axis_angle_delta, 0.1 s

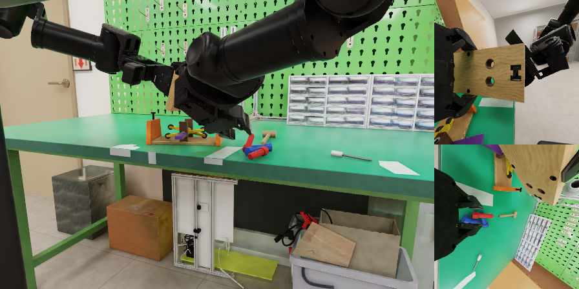R 409 -182 63, 86 -16 -49, 0 -95 32, 39. L 435 -70 160, 9 -94 -34, 6 34 -94, 96. Camera -280 -426 172, 90 40 -19, 41 -91 0

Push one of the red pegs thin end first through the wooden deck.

right position: 0.0 0.0 0.0; gripper: 4.4
left position: 0.0 0.0 0.0; rotation: -0.45 -0.18 0.87 0.1; gripper: 5.4
